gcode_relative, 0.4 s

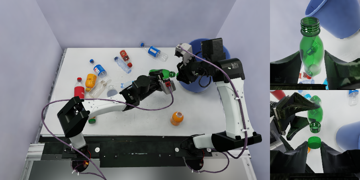R 261 -195 343, 49 52 -70, 76 -64 6, 29. L 321 -134 271, 63 -78 -4, -54 -40 -74, 48. Camera -174 15 951, 51 0 -86, -1 -100 0

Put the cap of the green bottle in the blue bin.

T1 G91 G1 X20.4 Y-29.1 Z11.5 A2.9 B6.6 C-16.1 S0.0
T2 G91 G1 X-4.5 Y-0.9 Z-15.2 A-0.8 B3.4 C-0.9 S5.5
